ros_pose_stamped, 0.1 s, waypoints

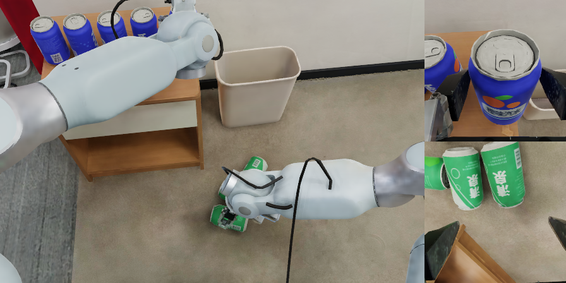R 461 -112 173, 29 8 -95, -80 58 -19, 92. L 785 -55 576, 82 -5 -57, -7 -100 -1, 65. Camera 86 1 1193, 50 -9 -86, -17 -98 0
right_pose: {position: {x: 0.4605, y: -0.1124, z: 0.1734}, orientation: {x: -0.460, y: 0.875, z: -0.031, w: 0.147}}
right_gripper: {position: 0.0915}
left_pose: {position: {x: 0.7848, y: -0.0547, z: 0.5756}, orientation: {x: 0.885, y: -0.034, z: 0.464, w: 0.012}}
left_gripper: {position: 0.0655}

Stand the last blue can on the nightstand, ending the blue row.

right_pose: {position: {x: 0.4614, y: -0.1199, z: 0.1586}, orientation: {x: -0.481, y: 0.867, z: -0.054, w: 0.118}}
right_gripper: {position: 0.0902}
left_pose: {position: {x: 0.8004, y: -0.0493, z: 0.5743}, orientation: {x: 0.879, y: -0.017, z: 0.477, w: 0.004}}
left_gripper: {position: 0.0247}
